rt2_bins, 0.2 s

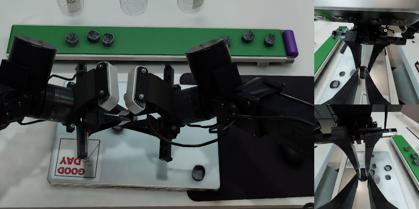R 305 7 115, 7 84 -54, 100 -8 0, 24. L 306 19 124, 8 -86 -50, -100 -9 -1, 15. Camera -2 -4 724, 48 -5 -87, -2 -100 5

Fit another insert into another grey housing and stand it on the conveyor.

0 128 128 128 128 128 128 255 128 131 131 127 127 128 191
